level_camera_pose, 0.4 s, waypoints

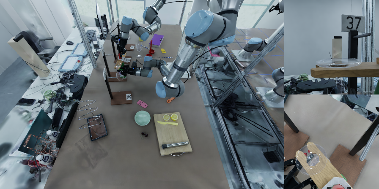R -193 711 982, -27 94 -20, -60 0 80, 27. L -207 813 899, -99 0 17, 17 0 99, 39. Camera 996, 2 80 59, 100 -2 0
R452678495473594480440500580027 L448703475401500517517500599039

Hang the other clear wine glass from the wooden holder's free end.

R452678495473594480440500580000 L469703471401500517517500599040
